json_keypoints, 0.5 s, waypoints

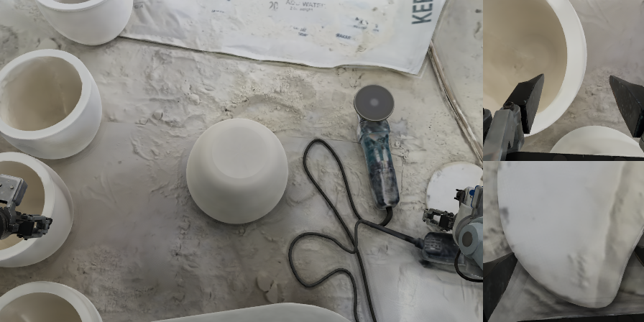R 308 -531 9, 34 -20 -92, -39 -92 5, 101. L 375 324 233, 29 -10 -95, -34 -94 -1, 60. Camera 94 -23 1201, 33 -5 -94, -14 -99 0
{"right": {"points": [267.0, -508.0, 118.9, 331.5, -475.6, 5.4, 284.6, -587.3, 11.7]}, "left": {"points": [340.4, 335.7, 347.0, 361.9, 286.3, 232.6, 388.9, 361.3, 233.0]}}

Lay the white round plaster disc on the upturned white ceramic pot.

{"right": {"points": [267.8, -507.5, 117.2, 332.2, -474.6, 3.8, 285.3, -586.4, 9.7]}, "left": {"points": [340.5, 335.6, 347.0, 361.9, 285.9, 232.7, 389.0, 361.4, 233.1]}}
